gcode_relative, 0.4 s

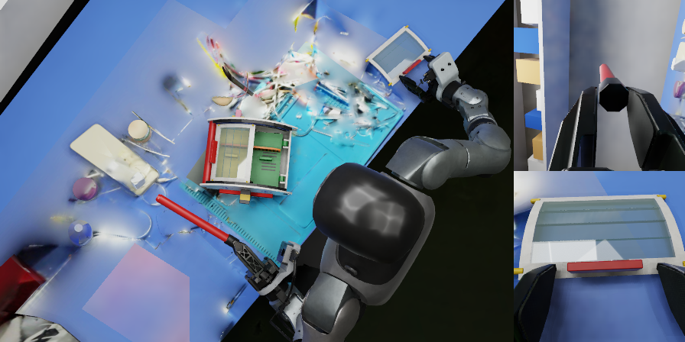R 70 -435 11, 83 -26 -50, -31 -95 -3, 72. L 188 139 164, 94 -24 26, 26 -3 -97, 20. Camera 130 154 1206, 10 -15 -98, -84 -55 0

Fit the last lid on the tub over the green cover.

T1 G91 G1 X0.7 Y-0.8 Z-0.3 A0.0 B0.0 C0.0 S72.0
T2 G91 G1 X0.0 Y0.0 Z0.0 A0.0 B0.0 C0.0 S0.0
